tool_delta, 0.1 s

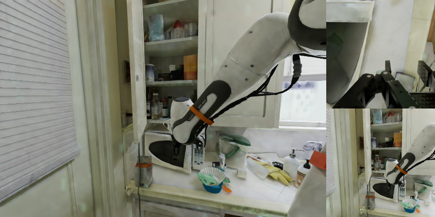R 67 336 634, -4 93 37, -15 36 -92, 46. Camera 550, 0 11 99, 100 1 0

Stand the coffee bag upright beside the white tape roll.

R453490510486482503501
